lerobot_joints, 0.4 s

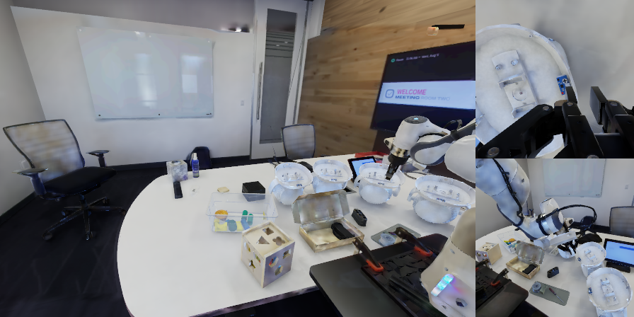R joints -99 46 58 -121 -90 147 -5, 483 -407 241, 27 -32 -91, -37 84 -40, 21. Camera -150 634 655, 89 -29 -35, -29 -96 3
{"j1.pos": -99.1, "j2.pos": 45.9, "j3.pos": 57.8, "j4.pos": -121.4, "j5.pos": -90.0, "j6.pos": 147.3, "j7.pos": -4.9, "grip.pos": 24}

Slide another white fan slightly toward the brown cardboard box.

{"j1.pos": -92.7, "j2.pos": 50.2, "j3.pos": 56.3, "j4.pos": -116.7, "j5.pos": -90.4, "j6.pos": 144.7, "j7.pos": -6.5, "grip.pos": 23}
